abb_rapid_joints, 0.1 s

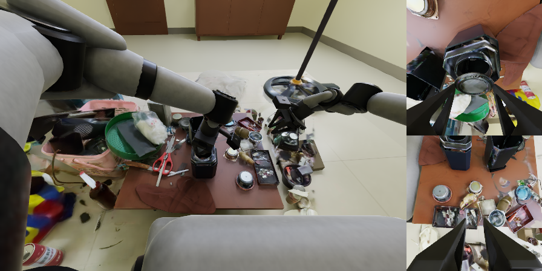R joints -41 72 -43 -106 21 3 -64, 492 -204 180, 5 59 -81, 99 5 10, 29. L joints -87 25 -95 -108 7 58 -60, 431 65 151, 9 26 -96, -95 31 0, 65. Torso joints 21. Base. Camera 66 62 578, 70 0 -72, 0 -100 1
T_ROB_R: MoveAbsJ [-41.3,72.0,-43.0,-106.4,21.0,2.7,-64.3], vmax, fine, tool0;
T_ROB_R: g_MoveTo 28.8;
T_ROB_L: MoveAbsJ [-87.2,25.1,-95.3,-107.6,6.5,57.9,-60.4], vmax, fine, tool0;
T_ROB_L: g_MoveTo 64.9;
Set_torso [21.4];
Set_base [0.0,0.0,0.0];

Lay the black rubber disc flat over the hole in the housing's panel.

T_ROB_R: g_MoveTo 29.6;
T_ROB_L: MoveAbsJ [-87.2,25.2,-95.3,-107.6,6.4,58.2,-60.4], vmax, fine, tool0;
T_ROB_L: g_MoveTo 54.0;
